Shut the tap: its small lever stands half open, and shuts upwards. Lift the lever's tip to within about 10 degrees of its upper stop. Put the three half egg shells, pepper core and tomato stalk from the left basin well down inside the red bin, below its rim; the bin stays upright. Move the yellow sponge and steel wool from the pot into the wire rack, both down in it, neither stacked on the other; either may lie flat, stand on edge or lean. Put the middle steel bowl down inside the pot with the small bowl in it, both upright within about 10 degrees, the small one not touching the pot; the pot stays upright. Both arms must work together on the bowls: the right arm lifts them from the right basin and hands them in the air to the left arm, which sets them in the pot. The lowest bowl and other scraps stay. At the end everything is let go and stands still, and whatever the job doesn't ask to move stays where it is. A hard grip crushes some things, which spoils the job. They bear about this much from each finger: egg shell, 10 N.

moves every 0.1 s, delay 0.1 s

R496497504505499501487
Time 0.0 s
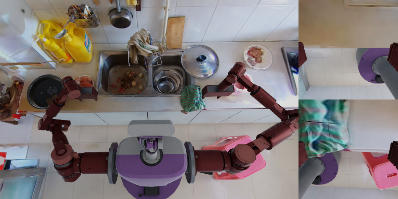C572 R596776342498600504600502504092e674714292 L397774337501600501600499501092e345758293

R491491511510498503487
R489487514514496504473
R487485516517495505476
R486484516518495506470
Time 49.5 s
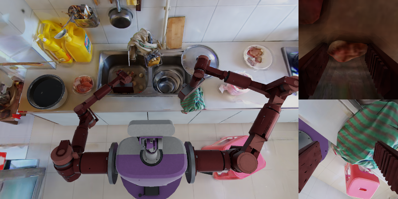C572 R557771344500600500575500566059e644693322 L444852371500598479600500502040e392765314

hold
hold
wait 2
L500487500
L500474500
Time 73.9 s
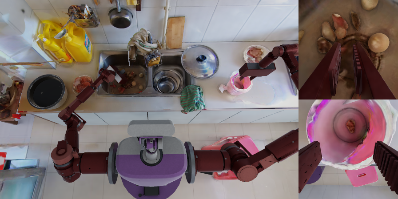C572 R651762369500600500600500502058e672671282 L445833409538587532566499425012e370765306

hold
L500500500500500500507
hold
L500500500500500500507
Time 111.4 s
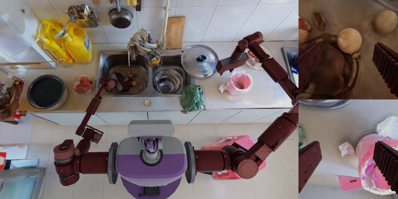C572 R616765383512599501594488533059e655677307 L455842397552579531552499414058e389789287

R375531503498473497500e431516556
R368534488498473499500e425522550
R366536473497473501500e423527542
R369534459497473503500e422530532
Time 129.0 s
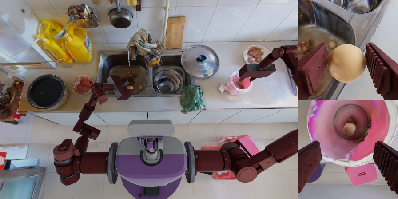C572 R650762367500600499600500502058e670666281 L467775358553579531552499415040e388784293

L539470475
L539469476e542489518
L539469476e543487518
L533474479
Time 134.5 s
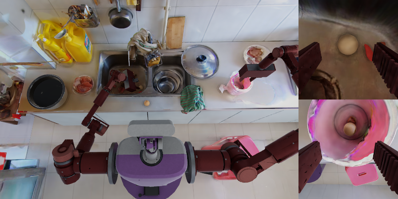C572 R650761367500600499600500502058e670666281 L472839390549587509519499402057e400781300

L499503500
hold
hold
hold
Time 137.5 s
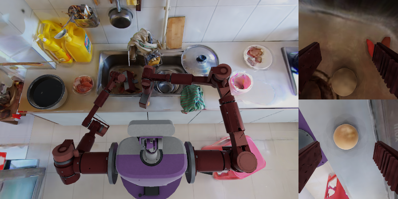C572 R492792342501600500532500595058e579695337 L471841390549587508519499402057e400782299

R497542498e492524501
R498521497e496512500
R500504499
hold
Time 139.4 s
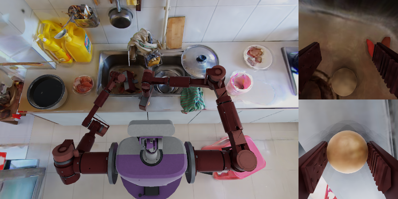C572 R492802341501600499532500595041e579700337 L471841390549587508519499402057e400782299

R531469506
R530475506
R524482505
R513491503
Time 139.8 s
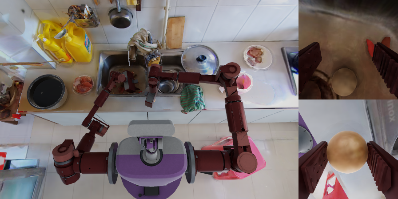C572 R502791343501600499532500595041e589693337 L471841390549587508519499402057e400782299

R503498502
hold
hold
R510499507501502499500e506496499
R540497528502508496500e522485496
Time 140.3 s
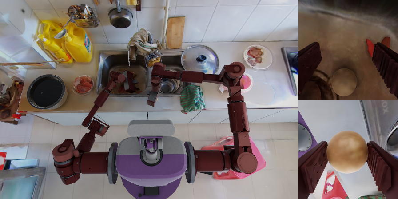C572 R505789344501600500533500594041e594690337 L471841390549587508519499402057e400782299

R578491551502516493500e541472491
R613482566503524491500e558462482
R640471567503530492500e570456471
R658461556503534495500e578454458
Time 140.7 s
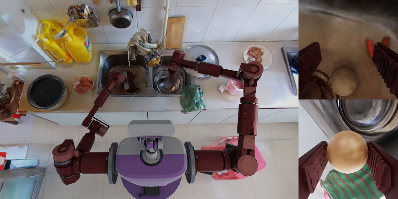C572 R543784367512599501557492582041e611679331 L471841390549587508519499402057e400782299

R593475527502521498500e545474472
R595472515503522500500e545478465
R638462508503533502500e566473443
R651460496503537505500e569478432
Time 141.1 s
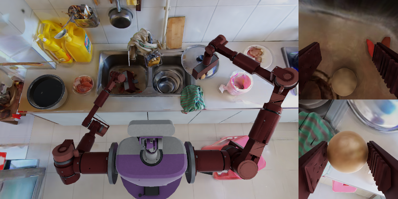C572 R595770380514599499585488552041e637665315 L471841390549587508519499402057e400782299

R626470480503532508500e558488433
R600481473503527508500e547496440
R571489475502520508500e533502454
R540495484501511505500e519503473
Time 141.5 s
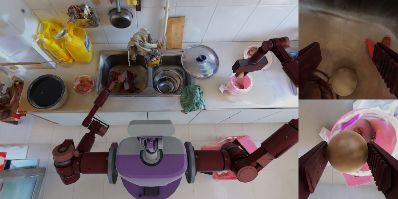C572 R645759373503600498600497509041e661660290 L471841390549586508519499402057e400782299

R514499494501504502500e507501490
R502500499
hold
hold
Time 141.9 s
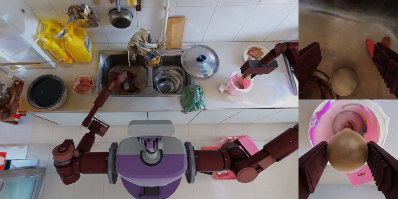C572 R652758370500600499600500502041e665661285 L471841390549586508519499402057e400782299

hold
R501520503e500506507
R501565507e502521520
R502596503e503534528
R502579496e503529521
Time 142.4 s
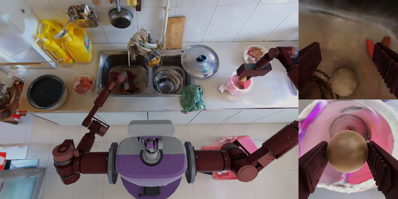C572 R652776373500600500600500502041e665665289 L471841390549586508519499402057e400782299

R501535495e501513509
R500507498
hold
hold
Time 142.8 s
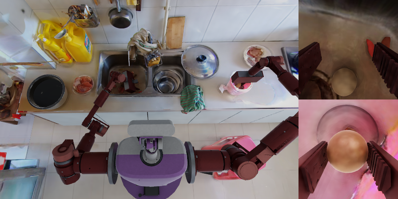C572 R652791371500600499600500503041e666671294 L471841390549586508519499402057e400782299

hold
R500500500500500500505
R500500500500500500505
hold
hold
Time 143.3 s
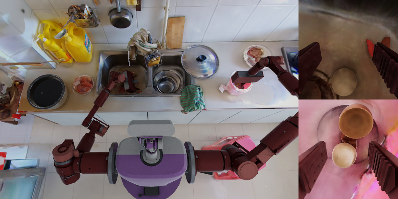C572 R652791371500600499600500503046e666671293 L471841390549586508519499402057e400782299

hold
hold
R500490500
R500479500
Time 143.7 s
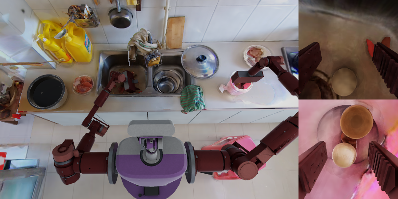C572 R652790371500600499600500503046e666671293 L471841390549586508519499402057e400782299

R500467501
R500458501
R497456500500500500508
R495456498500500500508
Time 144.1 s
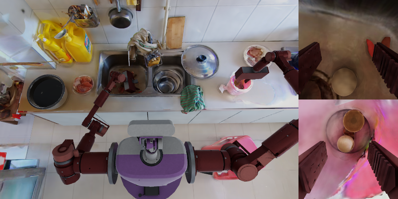C572 R652776371500600499600500502048e665666289 L471841390549586508519499402057e400782299

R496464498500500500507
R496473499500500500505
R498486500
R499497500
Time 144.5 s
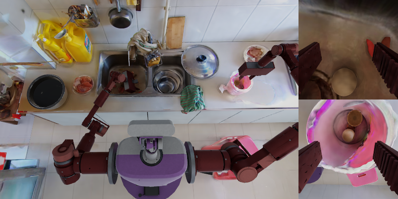C572 R651762370500600499600500502058e665661286 L471841390549586508519499402057e400782299

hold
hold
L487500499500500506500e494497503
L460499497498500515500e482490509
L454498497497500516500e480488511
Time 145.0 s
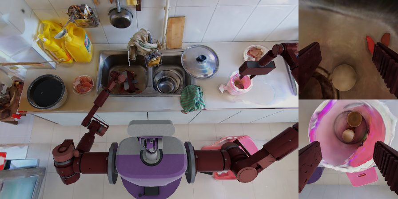C572 R651761371500600499600500502058e664661285 L467841389544590508519499402057e399781300

L477498500499500508500e490493506
L495500500
hold
hold
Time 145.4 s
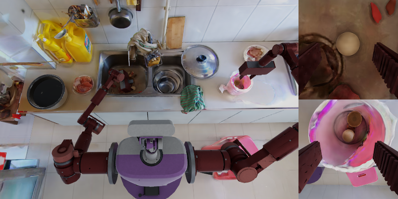C572 R651761371500600499600500502058e664661285 L458841389534594506519499402057e394778302

hold
L504510501e505501500
L511531501e512503498
L512535500e514503498
L506517499e507502499
L501503500
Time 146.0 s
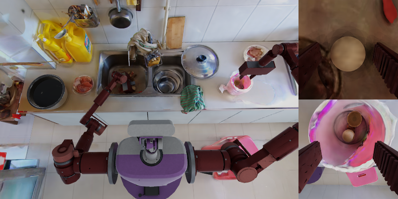C572 R651761371500600499600500502058e664661285 L461851389533594506519499402057e398779302

hold
hold
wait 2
L500500500500500500478
L500500500500500500478
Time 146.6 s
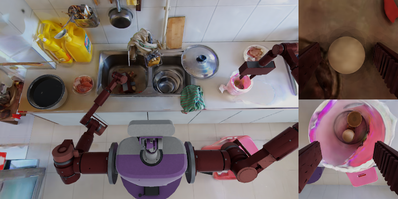C572 R651761371500600499600500502058e664661285 L461852389534594506519499402050e398779302

L500500500500500500493
hold
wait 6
L495486499
L491472498
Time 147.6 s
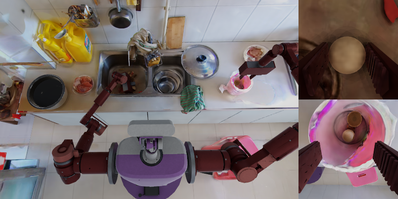C572 R651761371500600499600500502058e664661285 L461850389534594506519499402039e397779302

L485460498
L481452498
L481448498
L483448497
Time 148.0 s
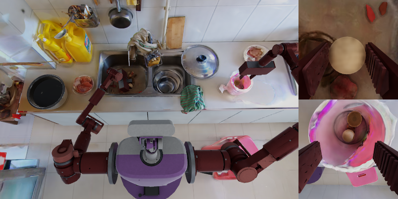C572 R651761371500600499600500502058e664661285 L455832388533594506519499402039e391777303

L495450489
L507452482
L521460475
L531467471
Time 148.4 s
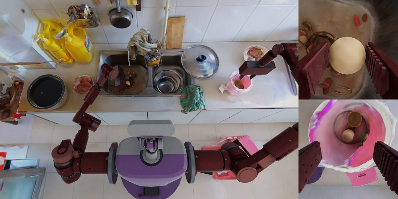C572 R651761371500600499600500502058e664661285 L455811382533594506520500402039e388775305

L533470468
L533471467
L532471466
L531470466
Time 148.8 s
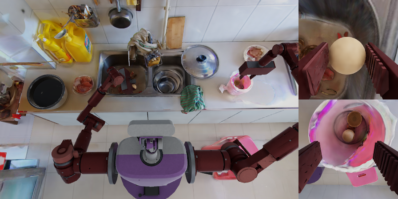C572 R651761371500600499600500502058e664661285 L469797368534594506520500402039e395775306

L530470466
L530470465
L531470465
L531470465
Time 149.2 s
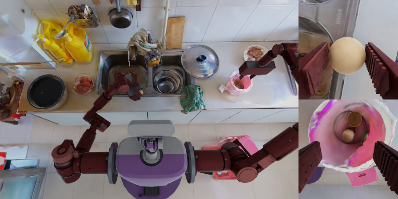C572 R651761371500600499600500502058e664661285 L482785353534594506520499402039e405774307

L526475471
L520480477e507486512
L510489488e497488511
L502497499
